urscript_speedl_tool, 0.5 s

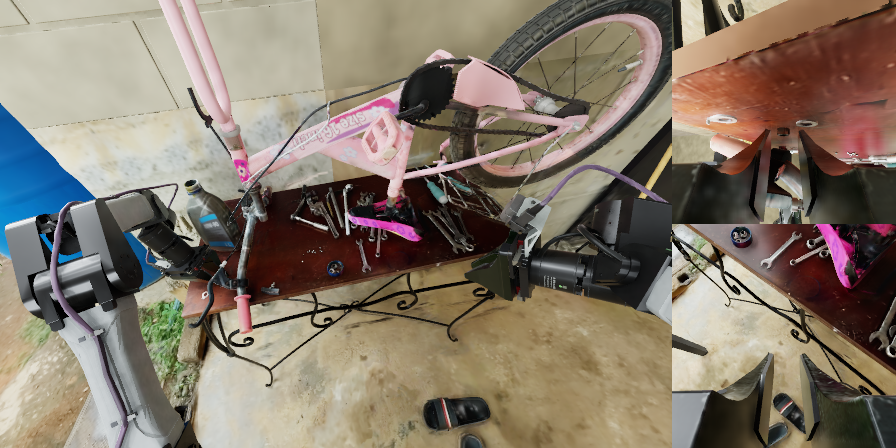R 226 407 264, -69 42 59, 65 0 76, 23. L -338 544 353, 33 94 -8, 24 0 97, 24. Camera 558, -5 72 70, 100 7 0

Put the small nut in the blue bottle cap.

speedl(in_tool([0.000, 0.000, 0.000, 0.00, 0.00, 0.00]), a=5) # right
rq_move(187) # right
speedl(in_tool([-0.009, 0.001, -0.019, -0.05, -0.02, -0.01]), a=5) # left
rq_move(187) # left
